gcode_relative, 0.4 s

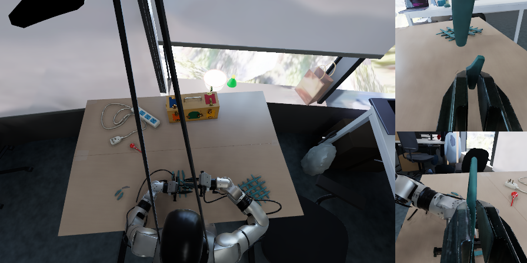R 232 31 195, -2 100 -2, 100 2 1, 8. L 229 11 57, 2 -100 -7, -100 -2 -8, 9. Camera 42 -28 1021, 47 3 -88, 9 -100 1

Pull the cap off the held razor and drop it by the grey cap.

T1 G91 G1 X5.4 Y-3.9 Z-32.1 A-23.4 B-7.7 C16.1 S0.0
T2 G91 G1 X-8.3 Y81.8 Z1.2 A10.9 B1.1 C10.6 S0.0
